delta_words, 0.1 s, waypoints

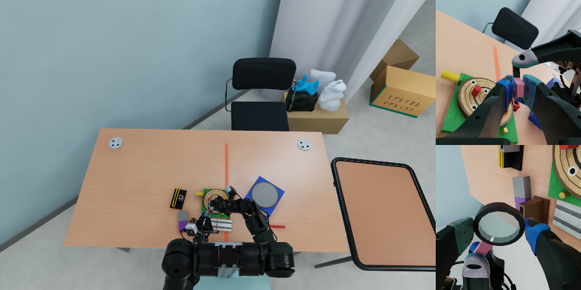R -31 1163 343, -83 54 16, 53 84 -8, 48. L -58 1143 302, 18 0 98, 84 -53 -15, 6. Camera 1320, 0 86 51, 100 0 0

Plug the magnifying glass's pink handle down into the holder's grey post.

R left 1 tipaway 0 close 44 L left 1 tipaway 1 close 6
